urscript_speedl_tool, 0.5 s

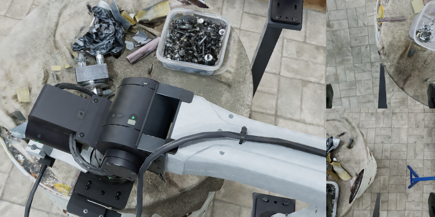R 40 470 788, -49 87 9, 19 1 98, 98. L -83 574 168, -25 97 8, 30 0 95, 97. Camera 792, 0 90 43, 100 0 0

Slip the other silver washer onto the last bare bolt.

halt
